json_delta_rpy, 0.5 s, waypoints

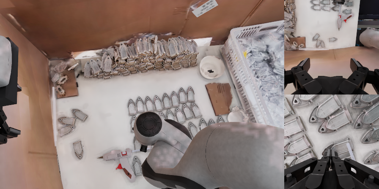R 306 8 37, 0 0 -100, -91 42 0, 1. L 358 274 511, -4 2 -100, -100 0 4, 85. Camera 215 44 901, 31 -6 -95, -19 -98 0

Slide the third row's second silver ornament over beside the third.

{"right": {"position": {"x": 0.4, "y": -0.2, "z": -6.4}, "rotation": {"roll": -0.3, "pitch": 0.0, "yaw": 0.1}, "grip": 0.00}, "left": {"position": {"x": -0.1, "y": 0.1, "z": -0.1}}}
